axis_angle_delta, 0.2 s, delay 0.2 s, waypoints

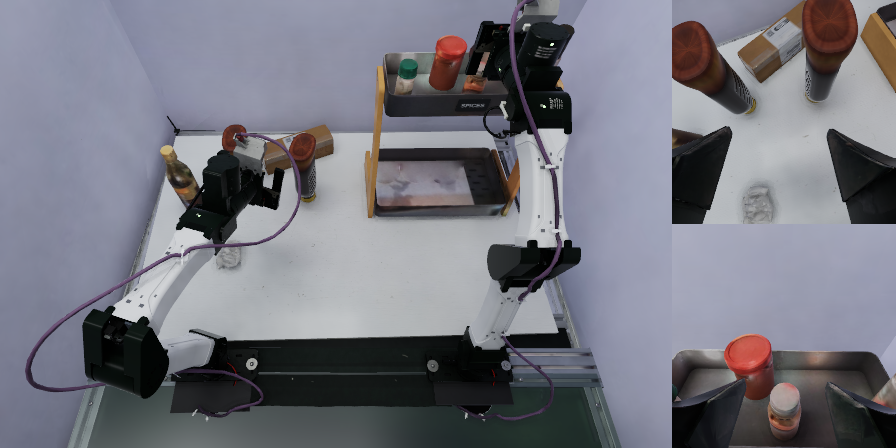R 531 -300 481, 100 1 -7, 1 -100 0, 75. L 385 201 239, 90 -23 -36, -29 -95 -12, 95. Camera -161 19 949, 51 0 -86, 0 -100 0

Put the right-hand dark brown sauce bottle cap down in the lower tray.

right position: -1.4 1.8 -0.1; rotation: 0.02 0.25 0.97 6.3; gripper: 9.5
left position: 1.3 -1.4 -0.9; rotation: -0.60 -0.57 0.56 1.3
